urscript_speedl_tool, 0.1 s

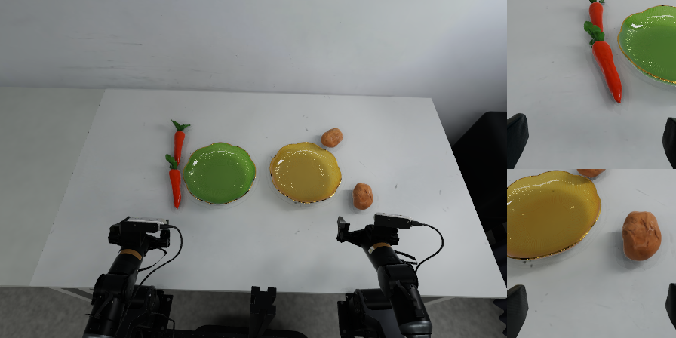R 304 778 311, -2 61 79, 99 9 -5, 100. L -275 785 310, 1 52 85, 100 7 -6, 97. Camera 935, 1 85 53, 100 -2 0

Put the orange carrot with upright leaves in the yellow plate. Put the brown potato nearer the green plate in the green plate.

speedl(in_tool([0.095, -0.012, 0.091, -0.20, -0.61, 0.31]), a=5) # right
rq_move(0) # right
speedl(in_tool([0.019, 0.008, 0.049, 0.04, -0.37, -0.25]), a=5) # left
rq_move(38) # left
